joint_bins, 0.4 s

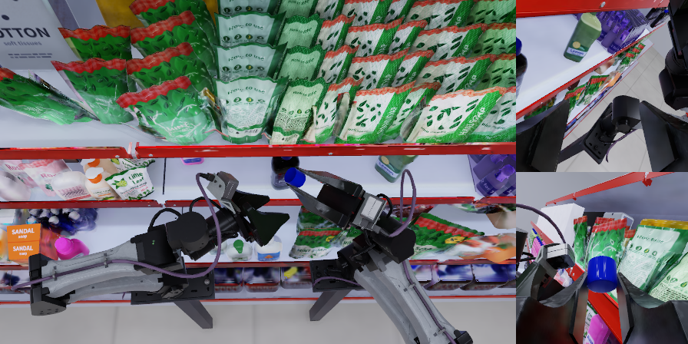R joints 27 13 20 43 -34 8, 95 -69 418, 21 74 64, 78 -52 34, 30. L joints -80 28 31 -4 -22 -32, 91 -24 293, 53 -85 -1, -72 -45 52, 74. Camera -232 28 1178, 42 -3 -91, -7 -100 0

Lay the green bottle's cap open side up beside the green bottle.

131 128 128 127 130 126 0 122 134 160 109 120 110 216
